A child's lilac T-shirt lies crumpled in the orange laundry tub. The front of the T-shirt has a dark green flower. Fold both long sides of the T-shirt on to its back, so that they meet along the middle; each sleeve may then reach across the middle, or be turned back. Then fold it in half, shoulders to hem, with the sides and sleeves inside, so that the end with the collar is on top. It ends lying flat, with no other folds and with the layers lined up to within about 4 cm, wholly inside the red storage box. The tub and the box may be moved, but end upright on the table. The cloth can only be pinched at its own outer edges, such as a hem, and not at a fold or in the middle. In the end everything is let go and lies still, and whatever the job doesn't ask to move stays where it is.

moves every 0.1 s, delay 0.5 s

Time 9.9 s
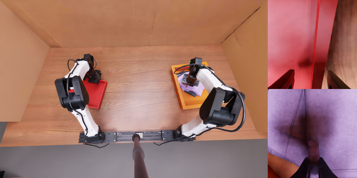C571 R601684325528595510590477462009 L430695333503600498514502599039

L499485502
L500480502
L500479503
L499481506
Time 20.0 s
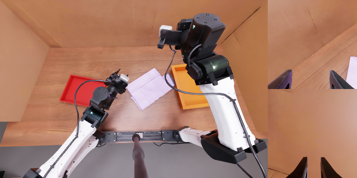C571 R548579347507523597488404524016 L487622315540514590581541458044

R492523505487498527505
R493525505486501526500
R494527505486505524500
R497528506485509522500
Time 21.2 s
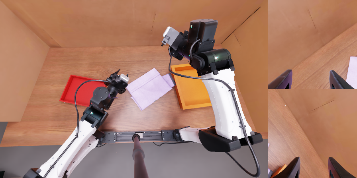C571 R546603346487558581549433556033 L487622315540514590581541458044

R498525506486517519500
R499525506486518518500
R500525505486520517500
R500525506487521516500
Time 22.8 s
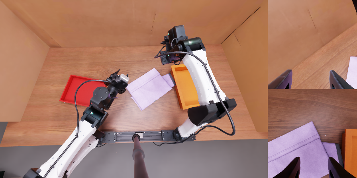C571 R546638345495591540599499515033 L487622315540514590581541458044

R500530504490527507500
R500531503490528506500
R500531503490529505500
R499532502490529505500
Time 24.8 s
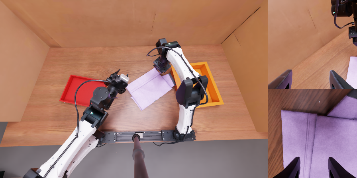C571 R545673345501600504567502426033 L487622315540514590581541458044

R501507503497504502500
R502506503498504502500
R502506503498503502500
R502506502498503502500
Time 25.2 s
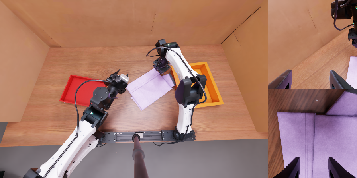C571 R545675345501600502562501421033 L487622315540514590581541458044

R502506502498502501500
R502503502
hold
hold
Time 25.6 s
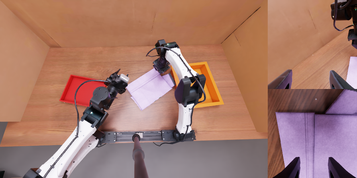C571 R545676345501600502560501420033 L487622315540514590581541458044

hold
hold
hold
R501515502
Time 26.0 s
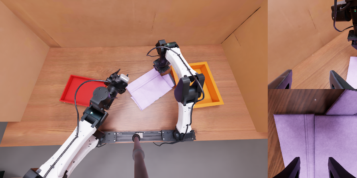C571 R545677345500600500558500419033 L487622315540514590581541458044

R501528503
R501531500
R502533494496499499500
R502529495497499499500
R502520495497499499500
R502520493497499499500
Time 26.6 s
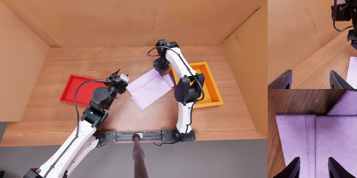C571 R545678347499600502558502419033 L487622315540514590581541458044

R502521494
R502521493497499499500
R502520493497499499500
R502519493497499499500
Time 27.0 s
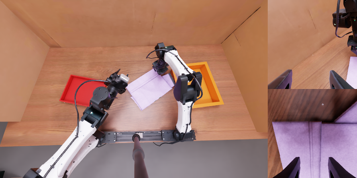C571 R545686348499600502558502419033 L487622315540514590581541458044

R502517493
R502517493
R502517493
R502515493
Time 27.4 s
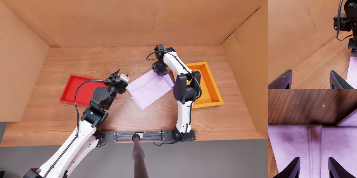C571 R545690348499600501558502419033 L487622315540514590581541458044

R502513492
R502510493
R502509493
R501508494
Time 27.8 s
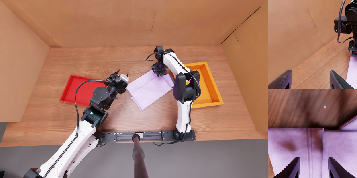C571 R545693348499600501558501419033 L487622315540514590581541458044

R502508494
R501506495
R501504497
R501502498
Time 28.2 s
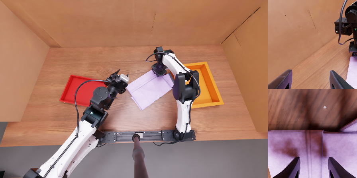C571 R545694348499600501558501419033 L487622315540514590581541458044

hold
R500501499500499500494
R500500500500500500494
hold
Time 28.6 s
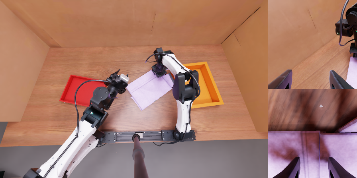C571 R545696347500600499558499419033 L487622315540514590581541458044

hold
hold
hold
R500499501500500500487
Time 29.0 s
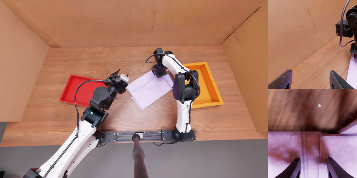C571 R546696346500600499559499419029 L487622315540514590581541458044

R500499501500500500487
R500499501501500500494
hold
hold
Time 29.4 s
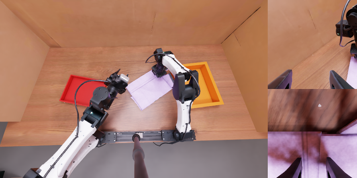C571 R546696346500600499559499419027 L487622315540514590581541458044

hold
R500499500500500500484
R500499500500500500484
R500499500500500500489
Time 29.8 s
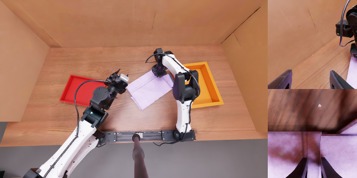C571 R546696346500600499559499419015 L487622315540514590581541458044

R500499500500500500489
R500499500500500500489
hold
hold
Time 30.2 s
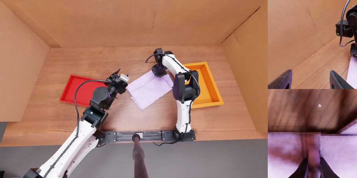C571 R546696346500600499559499419011 L487622315540514590581541458044

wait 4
R500476501503492500490
R500453501505484500490
R499432504508478501490
R498413513514474502490
R497429515514481502490
R498434512514480501490
R499436507511479500490
R499430506514477499490
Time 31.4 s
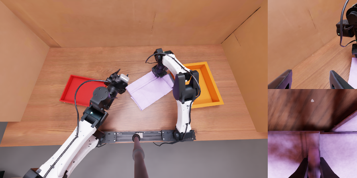C571 R546693343501600495565496424011 L487622315540514590581541458044

R499423510519476499490
R500424507521476498490
R500428505522477497490
R500432503522477496490
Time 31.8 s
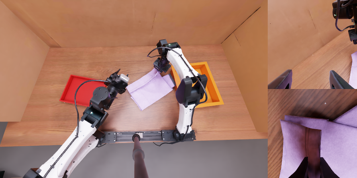C571 R546674345499600503579503438011 L487622315540514590581541458044

R499433503522478495490
R499432503522478495490
R499431504523478495490
R499430503524478495490
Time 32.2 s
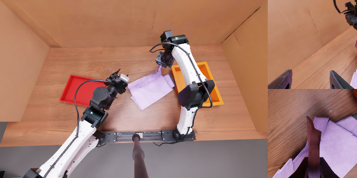C571 R546656347497599515590510458011 L487622315540514590581541458044

R499429502524478495490
R498429500524479494490
R498430500524480493490
R499432499525482492490
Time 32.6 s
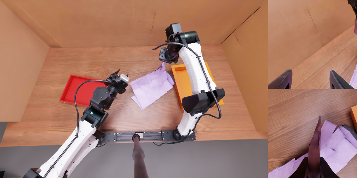C571 R546641347494595531597512480011 L487622315540514590581541458044

R499432498526483491490
R500433496526485490490
R500433495525486489490
R501434495525486488490
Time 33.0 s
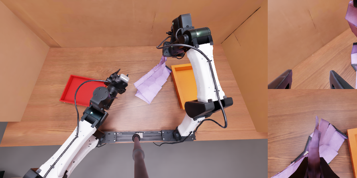C571 R546625349491588547600509503011 L487622315540514590581541458044

R501433495526487488490
R501433493526487488490
R501432491526487488490
R500431490527487488490
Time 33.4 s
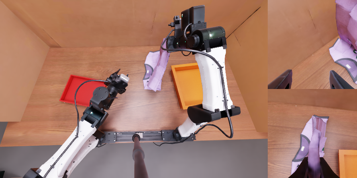C571 R546609350488576564598499520011 L487622315540514590581541458044

R499431489527487488490
R498434487525487488490
R499437487524488487490
R500438488525490486490
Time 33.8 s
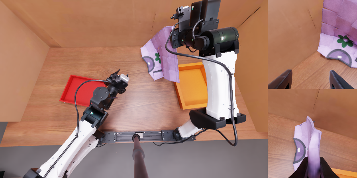C571 R546595352487562577594482530011 L487622315540514590581541458044

R500438486526491486490
R501439484526493485490
R501444483524494485490
R501454486521496484490
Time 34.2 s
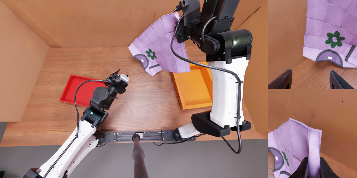C571 R546580352484545588586463535011 L487622315540514590581541458044

R501462489519497484490
R501477489516502484490
R502487488513506486490
R504501486509513488490
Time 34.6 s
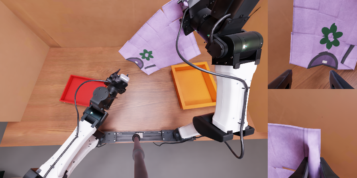C571 R546564352482523596577443528011 L487622315540514590581541458044

R503507486507515490490
R505510487504516493490
R508507488503515495490
R508502488504513497490
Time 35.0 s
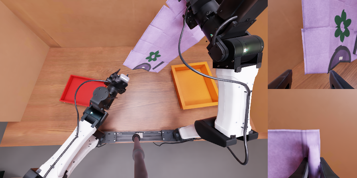C571 R546556353483508598566427517011 L487622315540514590581541458044

R508497487505511498490
R507494486505509498490
R505493486504508499490
R504491486504506500490
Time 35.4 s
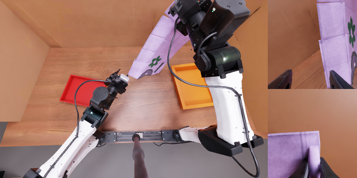C571 R546562352496505600559419507011 L487622315540514590581541458044

R503491487504505500490
R503492487505505500490
R502491487505504501490
R501490487504503501490
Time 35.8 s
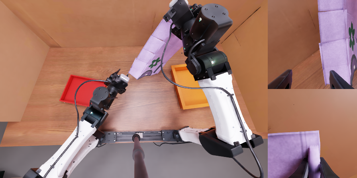C571 R547566352506504600555417500011 L487622315540514590581541458044

R501487488504502502490
R500485488504501502490
R500485488505500502490
R499485488505499502490
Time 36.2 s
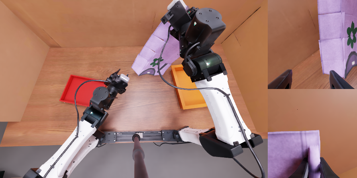C571 R548568352512504599553415497011 L487622315540514590581541458044

R500488490504499502490
R500493494
R499498498
R498502501
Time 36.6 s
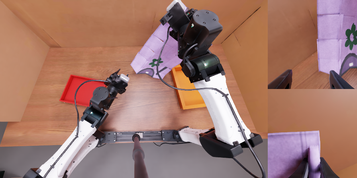C571 R548569352515503599552415495011 L487622315540514590581541458045

R499503502
R499502502
R499502501
hold
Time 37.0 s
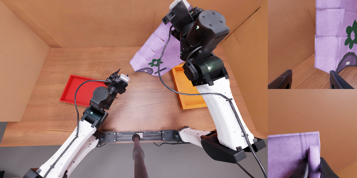C571 R548565349514499599554416492011 L487622315540514590581541458045

hold
hold
hold
hold
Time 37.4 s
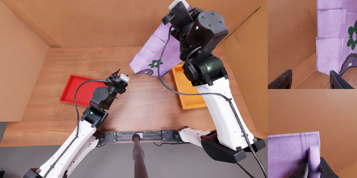C571 R548565349514500599554416492011 L487622315540514590581541458045

hold
hold
hold
hold
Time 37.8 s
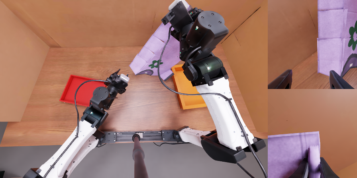C571 R548565349514500599554416492011 L487622315540514590581541458045

hold
hold
hold
hold
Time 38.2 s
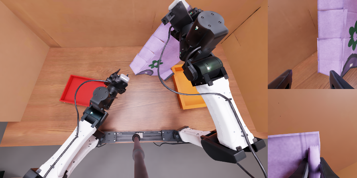C571 R548565349514500599554416492011 L487622315540514590581541458045

hold
hold
hold
hold
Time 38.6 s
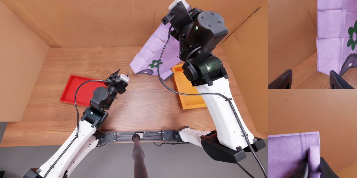C571 R548565349514500599554416492011 L487622315540514590581541458045

hold
L509501512499501500500
L517502524497502499500
L523499532497503498500
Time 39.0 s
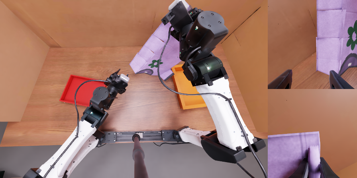C571 R548565349514500599554416492011 L487622315540514590581541458045

L526496534497505497500
L526490533499506495500
L526489531499506495500
L518491521499504496500
L515491518499503496500
L513490517500503495500
